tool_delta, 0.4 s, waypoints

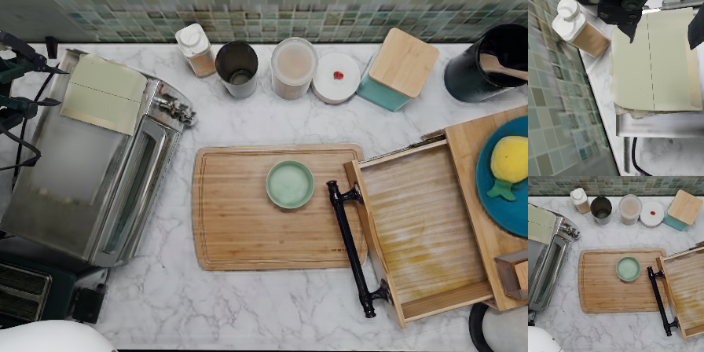R -336 582 162, 10 96 27, -35 29 -89, 46. Camera 946, -2 100 4, 100 2 0

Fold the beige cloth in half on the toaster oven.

R502502497499501501499
